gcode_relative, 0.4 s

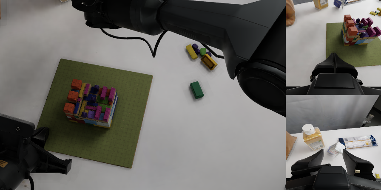R 494 -63 139, 75 -15 -65, -17 -98 3, 59. L 271 132 13, 62 -39 -68, -54 -84 0, 0. Camera 8 -3 688, 39 -9 -92, -27 -96 -2

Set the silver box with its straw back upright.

T1 G91 G1 X5.0 Y5.2 Z-4.3 A2.3 B-0.1 C-14.0 S59.9
T2 G91 G1 X0.2 Y-0.2 Z0.0
